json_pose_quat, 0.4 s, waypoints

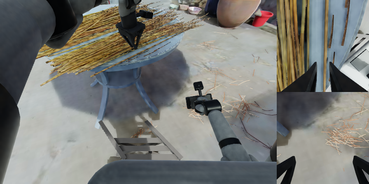R 592 -282 -287, 73 -13 -67, 3 -97 23, 89. L 608 81 49, 12 -14 -98, -71 -71 1, 19. Base. Camera 66 57 335, 69 0 -73, 1 -100 0
{"right": {"position": [0.592, -0.282, -0.287], "rotation": [0.098, 0.911, 0.060, 0.396], "gripper": 0.089}, "left": {"position": [0.608, 0.081, 0.049], "rotation": [0.043, 0.920, -0.380, 0.085], "gripper": 0.019}, "base": [0.000, 0.000, 0.000]}

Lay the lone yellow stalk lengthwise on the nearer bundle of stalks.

{"right": {"gripper": 0.090}, "left": {"position": [0.608, 0.081, 0.035], "rotation": [0.039, 0.920, -0.383, 0.076], "gripper": 0.020}}
